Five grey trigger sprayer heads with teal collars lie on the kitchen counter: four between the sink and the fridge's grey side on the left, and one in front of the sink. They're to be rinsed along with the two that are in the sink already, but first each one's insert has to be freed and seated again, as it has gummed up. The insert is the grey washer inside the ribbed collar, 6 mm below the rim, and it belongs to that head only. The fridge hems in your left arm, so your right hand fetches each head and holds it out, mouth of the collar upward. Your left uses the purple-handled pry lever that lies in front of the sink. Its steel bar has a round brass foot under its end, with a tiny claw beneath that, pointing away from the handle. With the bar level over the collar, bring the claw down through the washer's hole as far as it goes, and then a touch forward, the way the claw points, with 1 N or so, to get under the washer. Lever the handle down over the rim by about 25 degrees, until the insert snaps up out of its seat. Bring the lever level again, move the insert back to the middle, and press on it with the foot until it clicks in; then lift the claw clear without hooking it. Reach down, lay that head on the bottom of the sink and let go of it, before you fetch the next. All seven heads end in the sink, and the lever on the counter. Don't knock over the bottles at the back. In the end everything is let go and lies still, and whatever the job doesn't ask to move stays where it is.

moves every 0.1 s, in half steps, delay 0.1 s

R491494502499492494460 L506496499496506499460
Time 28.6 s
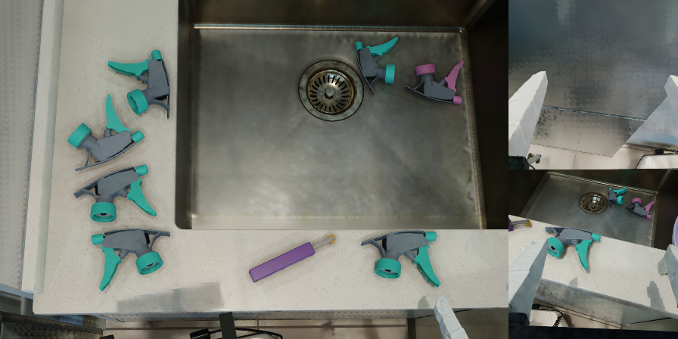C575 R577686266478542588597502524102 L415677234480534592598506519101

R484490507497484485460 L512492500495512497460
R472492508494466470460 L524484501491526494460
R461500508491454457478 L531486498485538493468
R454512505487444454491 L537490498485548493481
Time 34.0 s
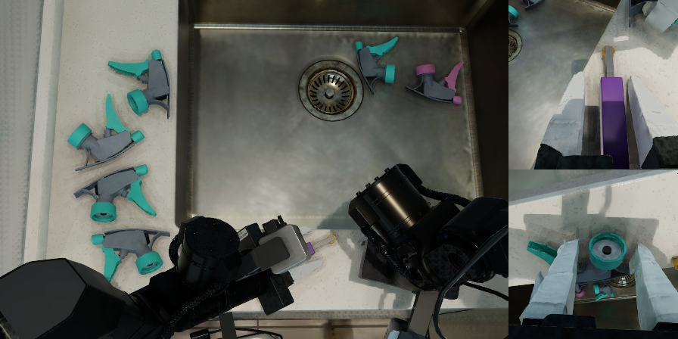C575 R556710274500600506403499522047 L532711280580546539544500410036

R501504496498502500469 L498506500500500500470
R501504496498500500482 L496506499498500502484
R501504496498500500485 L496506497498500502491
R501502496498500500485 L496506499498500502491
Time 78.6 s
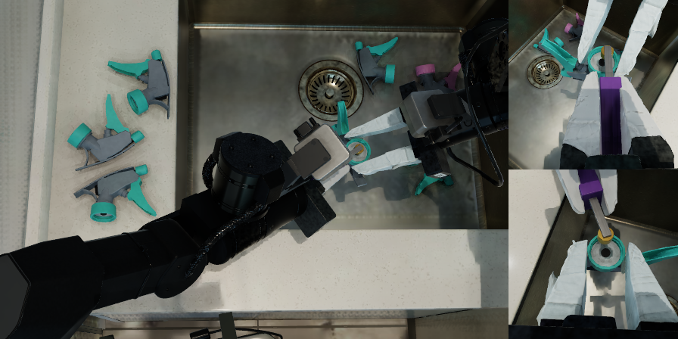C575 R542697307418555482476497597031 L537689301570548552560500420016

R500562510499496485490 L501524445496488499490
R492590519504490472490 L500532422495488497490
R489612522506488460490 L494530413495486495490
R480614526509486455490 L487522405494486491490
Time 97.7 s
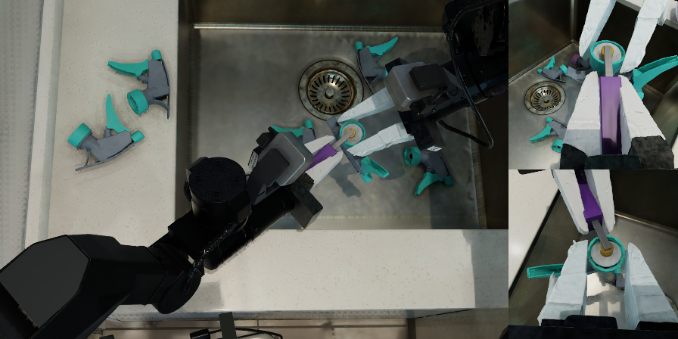C575 R541696312424560474469502595030 L537695308575527561565491424016

L502498498483502521490
L504500499486502518490
L503502496487502516490
L503506496492502511490
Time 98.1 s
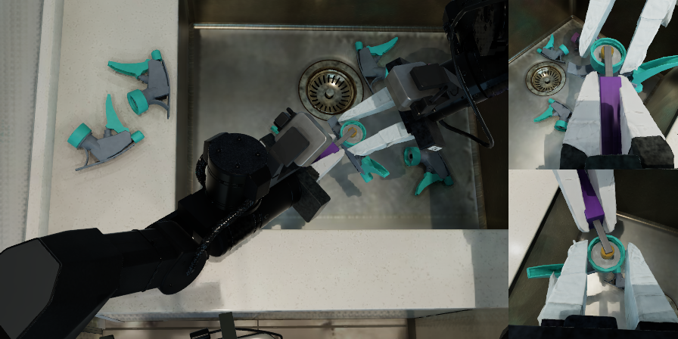C575 R541696312424560474469502595030 L537694308571542557565491425016

L503510495497502505490
L501510494
L501508494
L501502496
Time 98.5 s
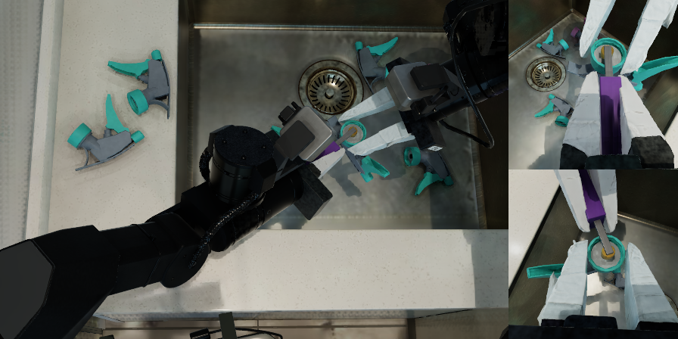C575 R541696312424560474469502595030 L537694308571543556565491425016

L503496496
L503494496
L501492496
L503492496
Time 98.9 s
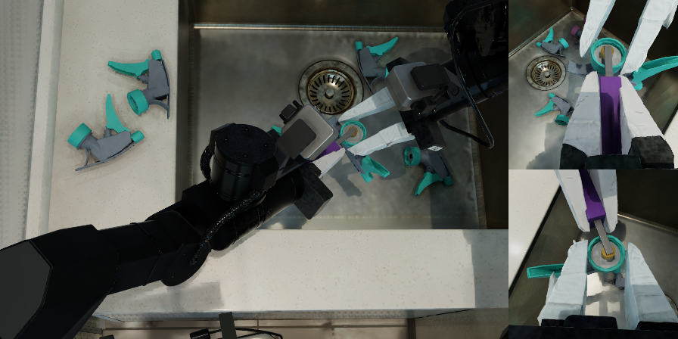C575 R541696312424560474469502595030 L537693308570545555565491424016

L503494496
L503496496
L503496496
L503494496
L503494496
L503496496
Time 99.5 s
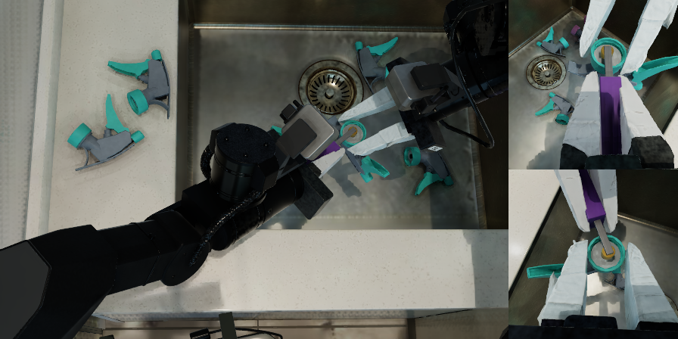C575 R541695312424559474469502595030 L537693308570545556565492425016

L502496498
L502496498
L500496498
hold
L500496500
L502494502
L502488502
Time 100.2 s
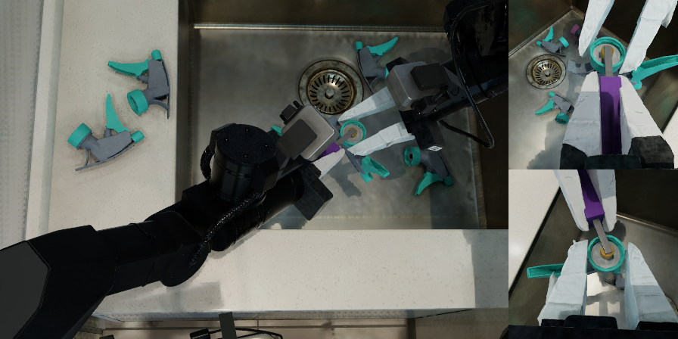C575 R541695312424559474469502595030 L537693308570545555565492424016

L501482504
L501476506
L501470506
L501468506
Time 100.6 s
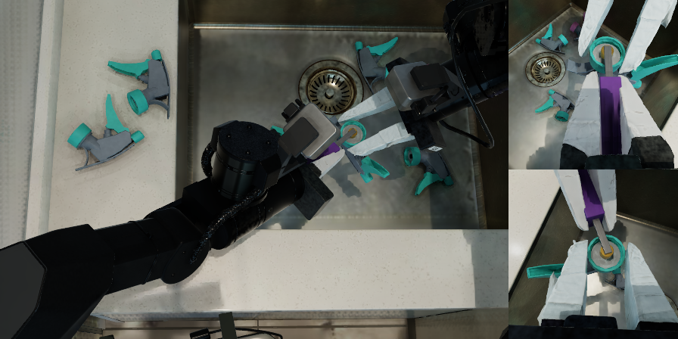C575 R541695311424559474469502595030 L537693308569547554565492424016

L502468509
L502470509503498495490
L503472507503498495490
L503472507505498495490
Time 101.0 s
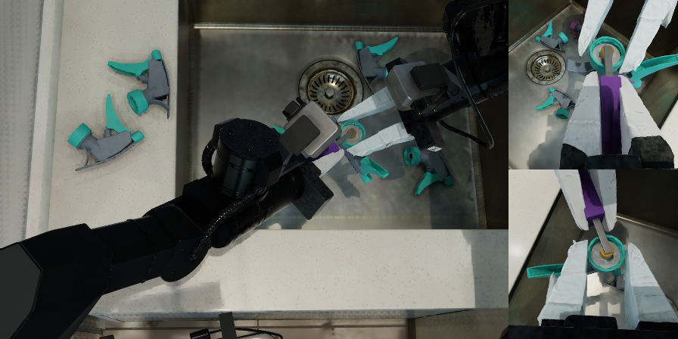C575 R541695311424559474469502595030 L536693308569549554565492424016

L503472507505498495490
L503472507506500493490
L503474507504500493490
L503480507
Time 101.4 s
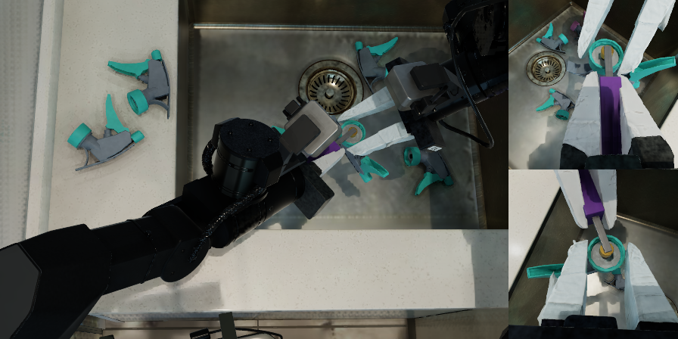C575 R541695312424560475469501595030 L536690308570547554565491424016

R499498496 L502494502
R498498498
hold
hold
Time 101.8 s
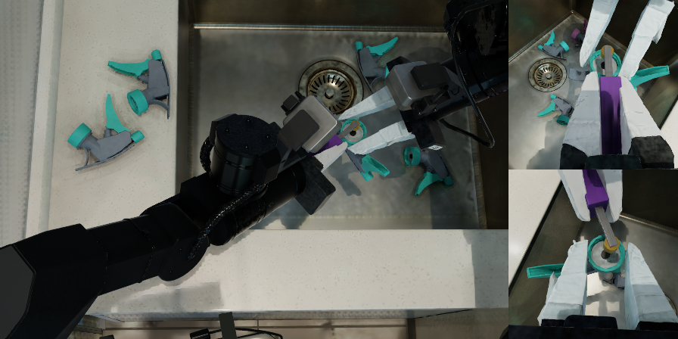C575 R541695312424560475469501595030 L537689309570545555565491425016

hold
R500504498 L496498497
R500510498498502500490 L493492494
R506524501488514491490 L498484481504502503490
R514536503479524485490 L507480469505504503490
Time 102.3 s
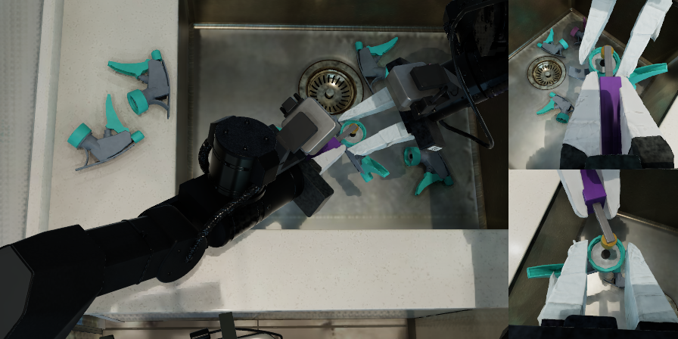C575 R541698312424560475474507596030 L536688307570546555565492424016

R522544505468538477490 L522490441509512504490
R529548506457552471490 L533502421513518505490
R531550507456556468490 L522512403513526505490
R531550507454560466490 L510514394515532505490
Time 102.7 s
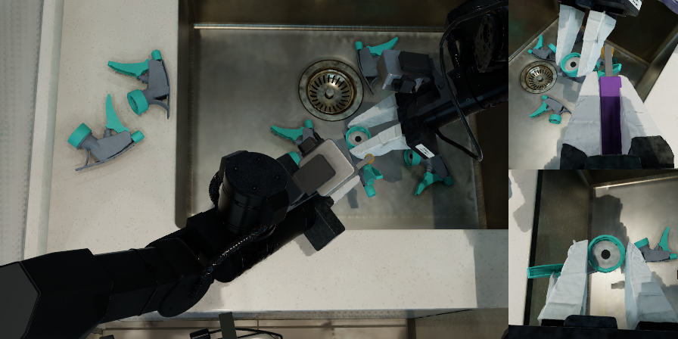C575 R547708313430568481512538592030 L541688293575543550555501417016

R530552504454560466490 L495512395516534503490
R528552502456560466490 L494512392516536501490
R529556496456560466490 L492514390516536503490
R526558491456560466490 L492516390516534503490
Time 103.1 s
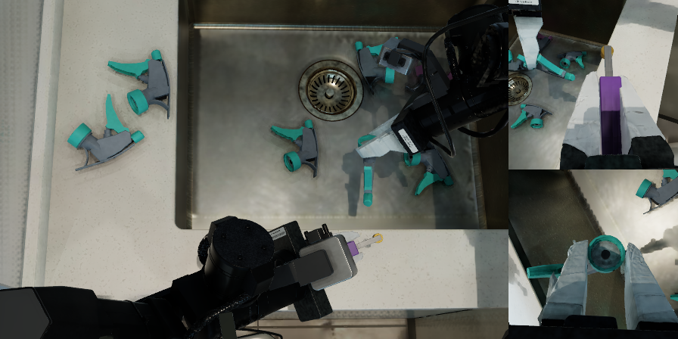C575 R553718314441580486561555558030 L541691272585540535532513406016

R523560486454562466490 L489514396516534503490
R521560486456562468490 L488512399514532501490
R519562488458562469490 L491508427510522500490
R520564492458562467490 L492506449508516502490
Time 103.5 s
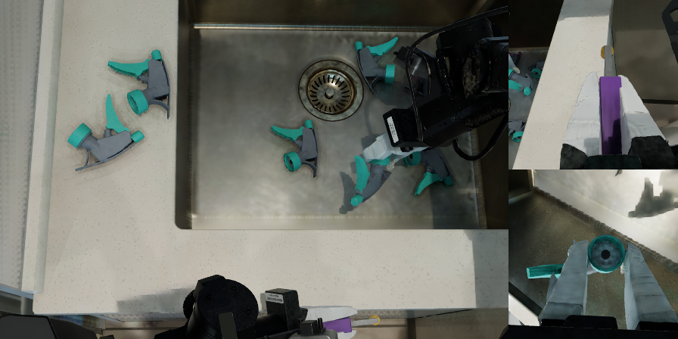C575 R559730313455588485589546502030 L539693253590538520512522403016

R519566496458562467490 L497502477504508501490
R518568500458564467490 L499496494
R519570498460566467490
R517572495460566467490
